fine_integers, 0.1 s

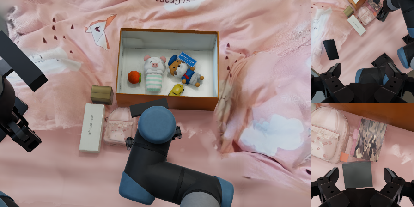R 322 -67 68, 11 4 -99, 31 -95 -1, 85. L 242 157 462, 0 0 -100, -65 -76 0, 85. Camera 83 -93 1071, 33 3 -94, 8 -100 0
32228,-6740,6774,-30717,-4876,-1790,8482,24227,15679,46165,-29411,10900,-14,8495

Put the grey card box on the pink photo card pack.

28700,-6797,6922,-30277,-6370,-2682,8489,24221,15676,46176,-29413,10898,-4,8493
